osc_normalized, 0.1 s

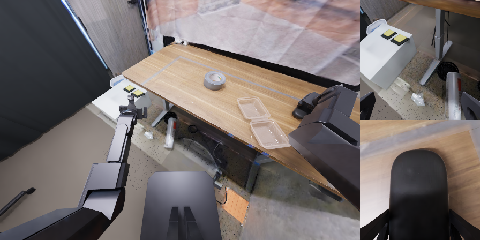R 572 -701 29, 29 -36 -89, -78 -62 0, 64. L 615 285 -34, 85 10 -52, 3 -99 -15, 100. Base. Camera 223 26 471, 52 -2 -85, -1 -100 2

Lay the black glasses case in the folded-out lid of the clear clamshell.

[0.006, -0.005, 0.017, -0.008, -0.009, -0.005, -0.58, 0.000, 0.000, 0.000, 0.000, 0.000, 0.000, -0.99, 0.000, 0.000, 0.000]
